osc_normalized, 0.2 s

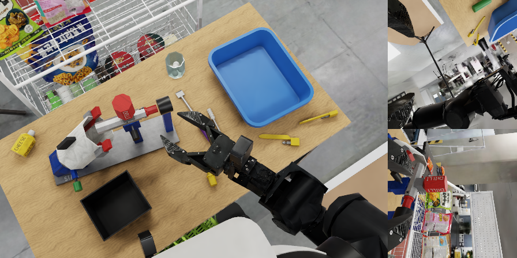R 424 -127 238, 93 36 -5, 36 -93 -4, 68. L 119 -94 119, -15 -98 -13, -51 -4 86, 92. Camera 137 6 1077, 28 -19 -94, -57 -82 0

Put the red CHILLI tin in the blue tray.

[0.169, 0.145, 0.075, -0.004, -0.040, 0.148, -0.46, 0.000, 0.000, 0.000, 0.000, 0.000, 0.000, -1.00]
